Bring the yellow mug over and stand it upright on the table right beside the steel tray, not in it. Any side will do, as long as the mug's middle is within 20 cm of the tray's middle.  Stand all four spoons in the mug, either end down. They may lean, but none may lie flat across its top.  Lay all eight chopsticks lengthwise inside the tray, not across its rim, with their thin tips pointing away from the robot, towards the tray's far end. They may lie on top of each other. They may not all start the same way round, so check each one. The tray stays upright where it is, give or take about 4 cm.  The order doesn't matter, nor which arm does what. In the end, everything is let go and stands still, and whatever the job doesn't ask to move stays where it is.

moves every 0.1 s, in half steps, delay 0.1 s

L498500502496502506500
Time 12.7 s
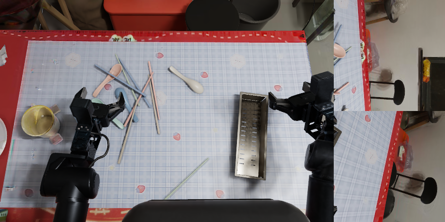C573 R591692330477559578596500528107e583657207 L455693332514528595599500486107e441657197

L496498504491502511500
L493490512483508523500e436492528
L495488516474512532500e419490549
L491480521467522542500
L495478524461526544500
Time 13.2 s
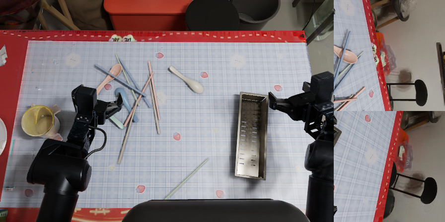C573 R591692330477559578596500528107e583657207 L453696332512552584595517475107e428654207

L488470531461530544500
L490470533463534542500
L486472533461536540500
L484478531459538540500
L482476533460540536500
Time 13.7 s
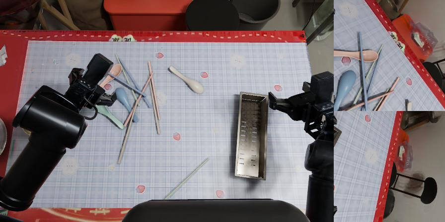C573 R591692330477559578596500528107e583657207 L450693336509584553573531439107e413642238

L480478533458542533500
L474480532458544529500
L472478534458544525500
L468480530463538522500
L474482528467536516500
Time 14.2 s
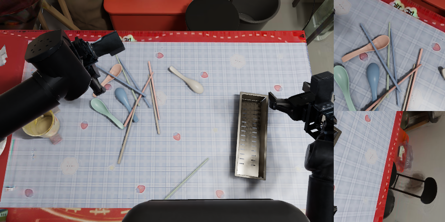C573 R591692330477559578596500528107e583657207 L446691340504599513538511408107e409618266

L483488519477526511500
L485492515486514507500
L494498508494506504500
L498498506
hold
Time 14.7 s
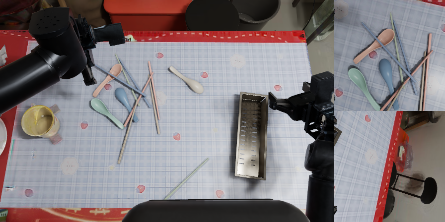C573 R591692330477559578596500528107e583657207 L444689343500600500525500403107e413610273

hold
hold
R491502491498496494460
R483504485497492488460
R462508466493482476460
R447512449490474463460e562476464
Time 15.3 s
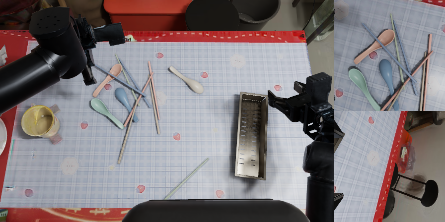C573 R588693327479562575594492534067e587656205 L444689343500600501525501403107e413610273

R426516433487464455460e580468465
R419520423483456451467
R411522420481450453483
R409522420481448455494
R411522422483446457500
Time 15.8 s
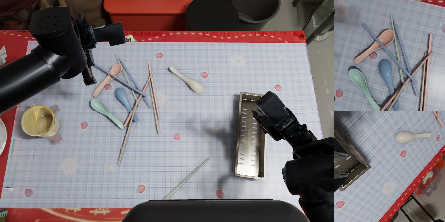C573 R570698309484580558566465566025e603649204 L444689343500600501525501403107e413610273

R410522426482446459500
R414524427480444463500
R412522430482442465500
R416524435482440467500
R416526435480438469500
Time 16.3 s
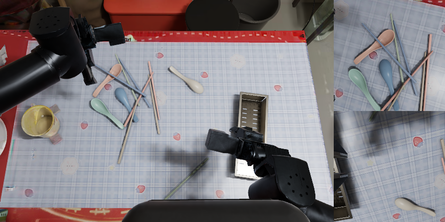C573 R550704291489592538520465592024e612644220 L444689343500600501525501403107e413610273

R422528439482440473500e468504572
R418530439482438475500e457512555
R416540429477438479500
R416538433477438483500
R427532443479446487500
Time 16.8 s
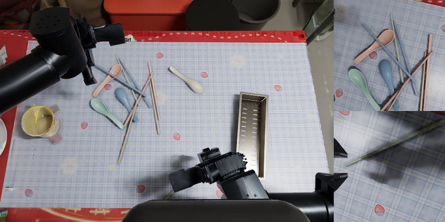C573 R528714270497599511457489590024e603645238 L444689343500600501525501403107e413610273

R437530450481452489500
R456522467488466493500
R471512480492478498500
R487506491496490500500
R496502500
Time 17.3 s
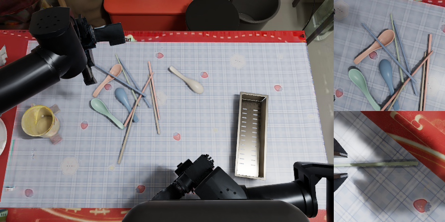C573 R518718262500600500434500575024e595646244 L444689343500600501525501403107e413610273

hold
hold
R500508500
R500518500
R500532498
R500542496500498498500
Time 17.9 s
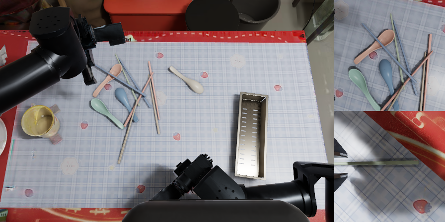C573 R518722262500600500434500575024e594647244 L444689343500600501525501403107e413610273

R500534496
R500522496
R498510496
R500504496
hold
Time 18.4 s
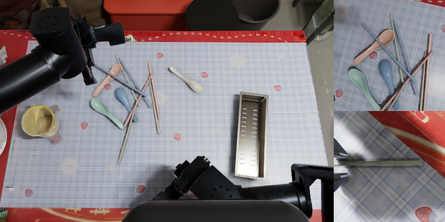C573 R518726262501600501434500575024e593648243 L444689343500600501525501403107e413610273

hold
R498502498
R498504498
R500506498
R500506500
R500506500
R500506500
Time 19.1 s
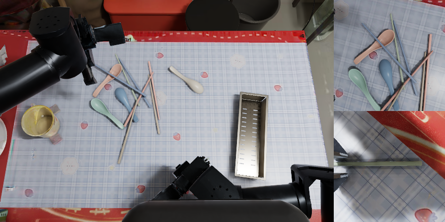C573 R518728262501600500433500575024e593648242 L444689343500600501525501403107e413610273

R500506500
R500506500
R500506498
R500500500
hold
R500498500
hold
R500500500
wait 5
R502500500500500500475
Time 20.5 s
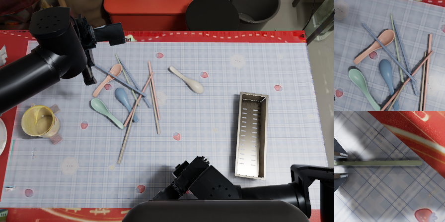C573 R517728262501600500433500575024e593648242 L444689343500600501525501403107e413610273

R502500500500500500475
R500500500500500500485
R500502500500500500495
R502488500500500500495
R502474500500500500495
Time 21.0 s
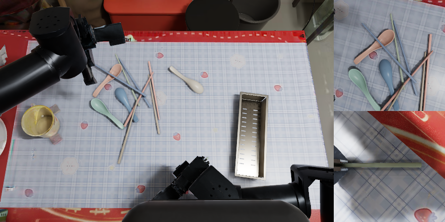C573 R518727262501600500433501575005e593648243 L444689343500600501525501403107e413610273

R500446502
R498424504
R496434504
R498454504
R500478502
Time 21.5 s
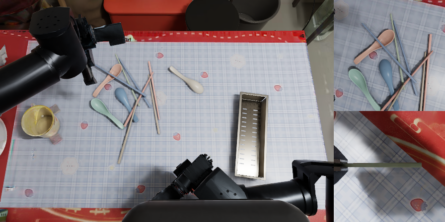C573 R518714262501600500433501575005e595646245 L444689343500600501525501403107e413610273

R500492504
hold
hold
R511498509500496500495 L506504500500506502460
R523498517500492500495 L512506501502512504460
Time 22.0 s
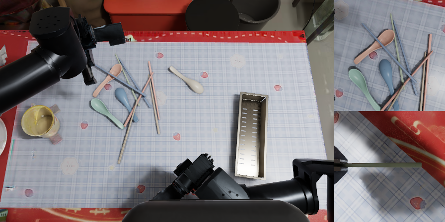C573 R518713262501600499432501574005e598643246 L444689343499600501523501403100e414610274

R552496541502484500495 L528516500505528510460
R575494559502476500495 L540524498507538514460
R601492578502470500495 L556540495505550518460
R613490589502466500495 L558550498505556522461
R622490596504466498495 L560562498502556526476
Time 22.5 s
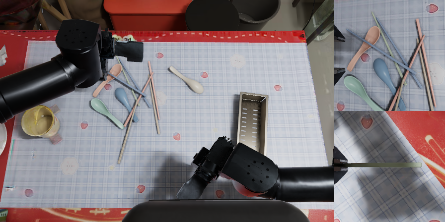C573 R536713273499600498416500555005e612632248 L455696344487599509486508401028e420612276

R624490598506466496495 L556570497502554528489
R622492596504464496495 L550570497500550526500
R622490596504466498495 L542570497499542524500
R609500587504470498495 L526552498499528518500
R596510574502474498495 L516536495497518512500
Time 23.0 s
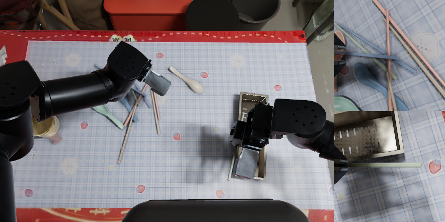C573 R564712294499600500403500525005e622617251 L468712344473594519447502415017e433616280

R565534550500482498495 L502518500500508506500
R542548535502490498495 L498508500
R515556511e477528509 L496504500
R504554500 L496502500
R494540494498500500514
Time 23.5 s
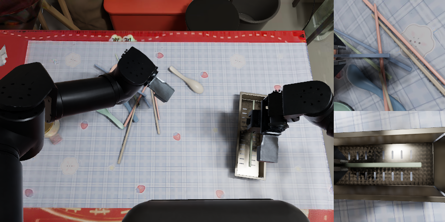C573 R574723302500600501401500516005e620616255 L469714344471594520444501417017e437617280

R496524494498500500511
R498510498498500500509
R500506498
R498502498
hold
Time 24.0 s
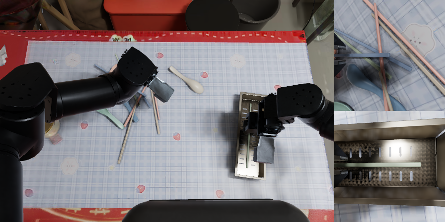C573 R573726302501600500401501516015e618619255 L469714344471594520444500417017e437618280

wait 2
R498492498 L508500493498500500504
R500482498 L519500487
R500460500 L529512484
R502442504 L535522482
R516424507 L521530489
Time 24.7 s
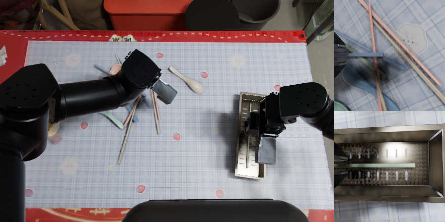C573 R573720300501600499401501516015e621615253 L472716341471594519444500417020e439619280

R532414506 L506534496
R562410508 L498532500
R580410509 L498526500
R602414508 L500518500
R608416509 L502512500
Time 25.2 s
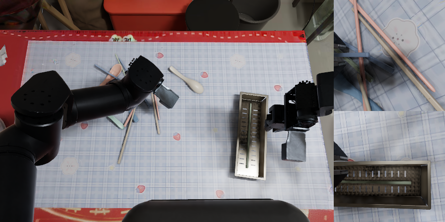C573 R586701300500600498401501515015e630605248 L472722341471594519444500417020e442623278

R602428508 L504504498500500498480
R594438510 L504500498500500498480
R566458506 L504486500500500498488
R546472507 L504472500500500500495
R520486505 L504442502500500500495
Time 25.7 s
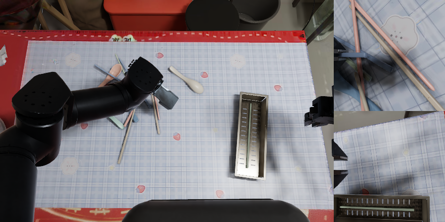C573 R607687300501600499401501515015e636596240 L472721341471594519444499417006e441622278

R508492504 L506422504502500498495e457470507
R502498504 L505432508e464476504
R502498504 L508452504
L506474502
L504488504
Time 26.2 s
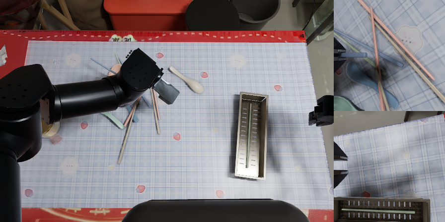C573 R608686300501600499401501515015e636595239 L472709341471594519444500417006e435618280

L502496502
L502496502
L504496502
L504496500
L504496500
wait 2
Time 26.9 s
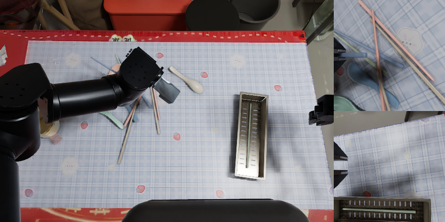C573 R608686301501600500401501515015e636595239 L473708341472594519444500417006e434617280

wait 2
L512500493502504494495
L525500486505508488495
L556502463511520477495
L579502447516528467495
L603504426521536459495
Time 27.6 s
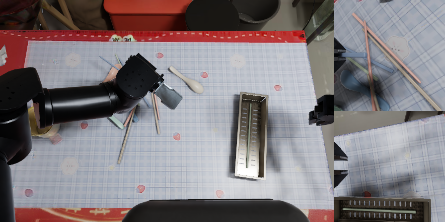C573 R608686301501600500401501515015e636595239 L483707336489595530436517425006e429619277

L615502421527540456495
L620506409522540461495
L616508407518538469495
L618508411516538473495
L620508409511538477495
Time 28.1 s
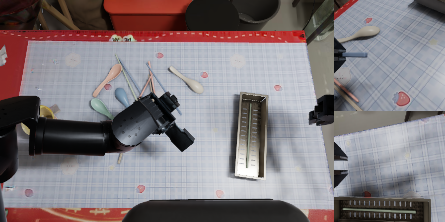C573 R608686301501600500401501515015e636595239 L509706321529583547427551454006e423625270

L622506409511536481495
L622504411513536481495e543542487
L620506409509536485495e551540489
L616510413505534488495
L621502417500536492495
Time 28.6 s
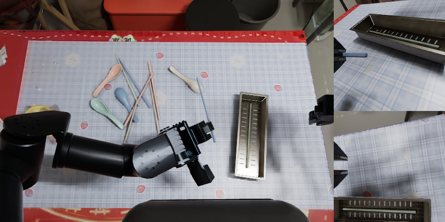C573 R608686301501600500401501515015e636595239 L540706300557571542428567485006e433633268

L617504415496536496495
L608508431494532498495
L600518442494528498495
L578536465498520498495e569524480
L562552476498514500495e562532470
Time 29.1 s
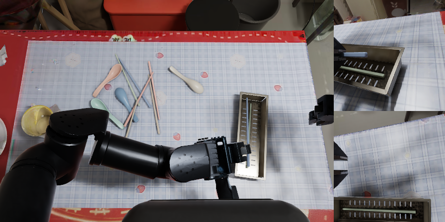C573 R608686301501600500401501515015e636595239 L567708283569569522429570503006e451635270

L539560490
L528552500
L514538501500498500514
L506524496500500500511
L504512494500500500509
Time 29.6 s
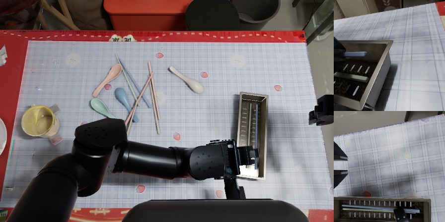C573 R608686301501600500401501515015e636595239 L575719282570569519430571505014e461640264

L502506496e501510488
L502504494e499510488
L500504496
L496504500
L498504500
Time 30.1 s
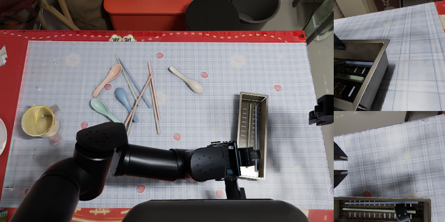C573 R608686301501600500401501515015e636595239 L576720282570568519430571505016e462641263

hold
hold
hold
hold
hold
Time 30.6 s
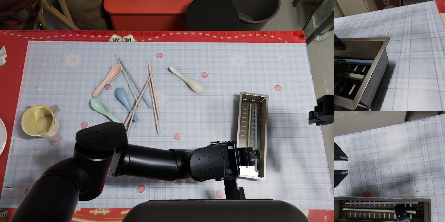C573 R608686301501600500401501515015e636595239 L575720282570569519429571505016e461641263

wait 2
L496490498
L492482498
L484460497
L476444501500498498500
L458440501494488494509e428508492
L442444502491476491509e417518475
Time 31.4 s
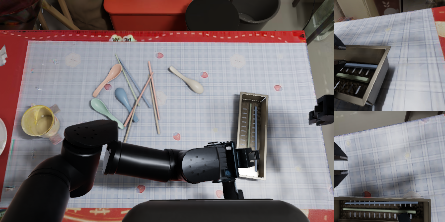C573 R608686301501600500401501515015e636595239 L570711281570568520430571503018e452642262

L422466499481460483506
L412478497477450477500
L398496498472444474500
L398498496470442468500
L396502500468442468500
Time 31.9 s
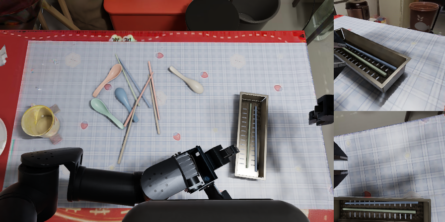C573 R608686301501600500401501515015e636595239 L551705282571560537450580466024e433647250

L394506497464444470500
L394506503462444474500
L393508505459446475500
L393508505457446475500
L389510507457444475500e453486411
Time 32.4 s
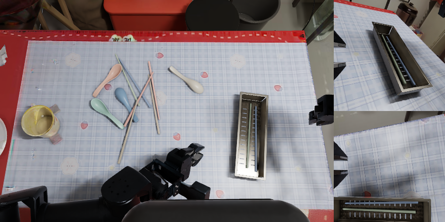C573 R608686301501600500401501515015e636595239 L522707283563559551502564423024e415648226

L391508507461444476500e459484409
L391510505464442474500
L391512505461442478500
L391514505461444482500
L395512510463442488500
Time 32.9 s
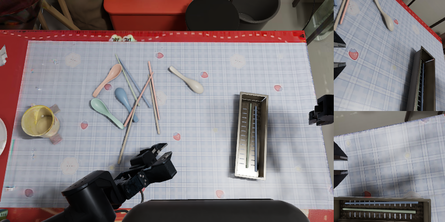C573 R608686301501600500401501515015e636595239 L497710284548567557554528421024e409645207

L397518508460440492500
L405514508462438492500
L401514510466436496500
L413512511472442498500
L423512511478446497500
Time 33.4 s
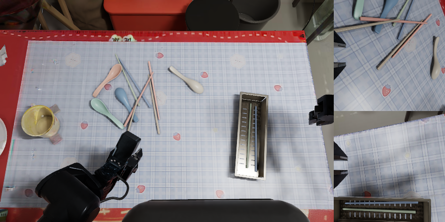C573 R608686301501600500401501515015e636595239 L475715285525582552587505450024e415647196

L445506509486462497500
L462506504492474500500
L482502503498488500500
L494502500
hold
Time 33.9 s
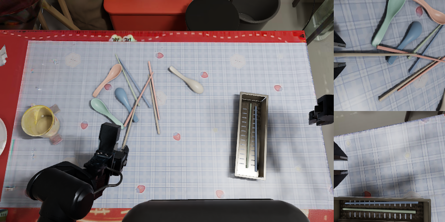C573 R608686301501600500401501515015e636595239 L465717286513586549596500473024e426651192

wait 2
L500510504
L502518508
L503532512498500502500
L507540516
L507532512
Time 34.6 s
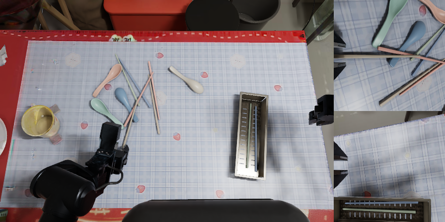C573 R608686301501600500401501515015e636595239 L465723288512587548596501474024e426652193

L508520506
L506508504
L504502502
L504500502
hold
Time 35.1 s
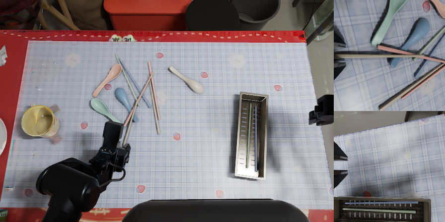C573 R608686301501600500401501515015e636595239 L465725289513587548596501474024e427653195

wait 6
L500502500
L500504500
L500506500
L500504500
L500504500
L500506500
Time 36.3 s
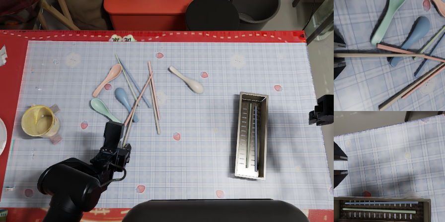C573 R608686301501600500401501515015e636595239 L466726289513587548596500473024e427653195

L500500500
L500500500
hold
hold
hold
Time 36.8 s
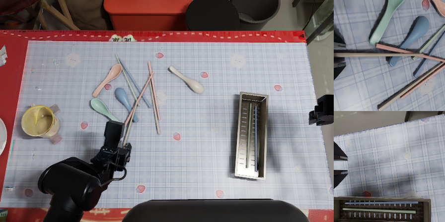C573 R608686301501600500401501515015e636595239 L466726290513587548596501473024e427653196

L498502500
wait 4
L500502498500500500476
L500500498500500500476
L498500498500500500486
L498500498500500500494
L498488498500500500494
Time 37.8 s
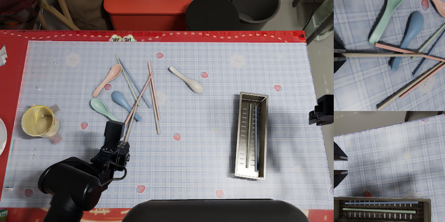C573 R608686301501600500401501515015e636595239 L466726290513587548596500473007e427653196

L498474498500500500494
L500442502
L502420506
L503428510
L502448508
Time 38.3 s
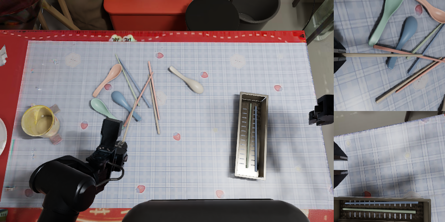C573 R608686301501600500401501515015e636595239 L466715289513587547596500473007e427653195

L502472506e494498504
L502486506e490498505
L498494506
L500496504
L502496504
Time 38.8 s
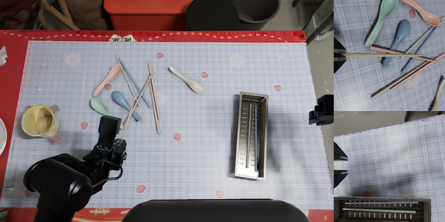C573 R608686301501600500401501515015e636595239 L466711290513587548596500473007e429654195

L502496502
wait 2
L514498501500500498494
L528498498500500494494
L564496494497498486494
L591496492495498482494
L619494491493498476494e547516511
L631494488494498474494e545514513
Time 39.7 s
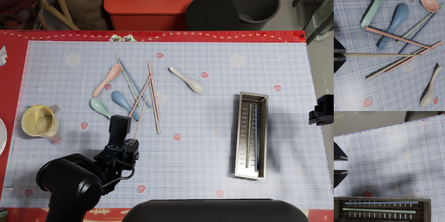C573 R608686301501600500401501515015e636595239 L479710289521586547596490475007e435656196

L633496490494498472494
L637494486492498471494
L637494486492498471494
L639492488492498471494e545506517
L637494486492498473494e535506522
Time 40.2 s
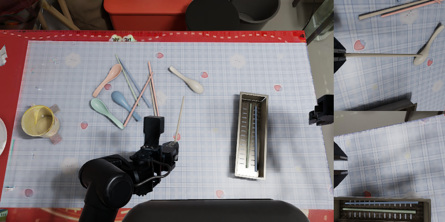C573 R608686301501600500401501515015e636595239 L512708286540581543592466479007e449658198

L635496486492500473494
L639494484490500473494
L637492486490500473494
L635492486492500473494
L633496486491500475494
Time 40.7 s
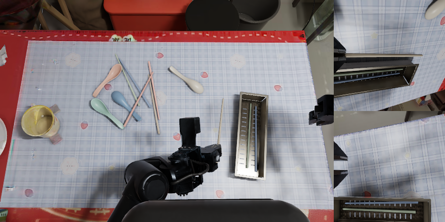C573 R608686301501600500401501515015e636595239 L549706284560571538579441486007e458659207

L621506487491502479494e509502579
L607516493495502484494e509498589
L578538501498504492494
L560552502500504496494
L538552508
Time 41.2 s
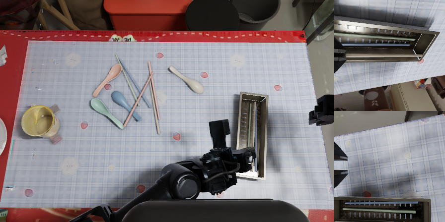C573 R608686301501600500401501515015e636595239 L572712283569564534570429491007e461659224

L526548506
L516532507502504502514
L510518505502504502510
L506504502502502502508
L504502498
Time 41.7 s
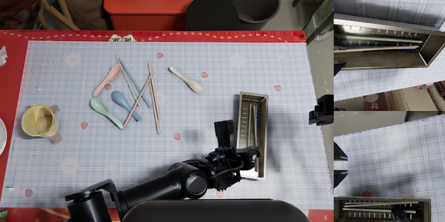C573 R608686301501600500401501515015e636595239 L576719284569564534570430490016e462656235

L504500498
hold
hold
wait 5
L496490498
L492482496
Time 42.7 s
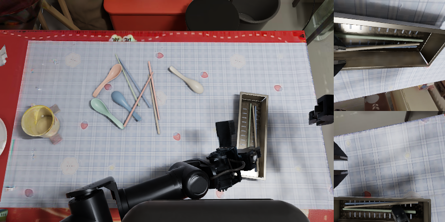C573 R608686301501600500401501515015e636595239 L576719284569564534571430489016e461656236

L482462493
L473450490
L450444505500502506509e437496518
L431448516499504512509e430490532
L407462544501508520506
